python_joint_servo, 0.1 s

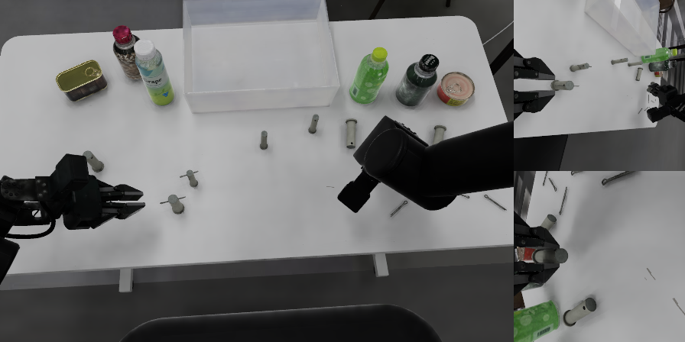R joints -96 -23 152 -93 2 41 33, 526 -277 54, 46 -34 -82, 65 76 5, 20. L joints 6 46 -8 -102 9 13 -61, 381 240 104, 22 -74 -64, -96 -29 0, 16. Camera 143 11 846, 38 0 -93, 1 -100 0
right.servo_j([-1.672, -0.403, 2.654, -1.625, 0.026, 0.716, 0.570])
right.gripper.move(0.020)
left.servo_j([0.113, 0.808, -0.143, -1.779, 0.154, 0.232, -1.065])
left.gripper.move(0.016)

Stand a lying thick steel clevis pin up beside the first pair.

right.servo_j([-1.663, -0.499, 2.532, -1.762, -0.040, 0.912, 0.484])
right.gripper.move(0.000)
left.gripper.move(0.017)
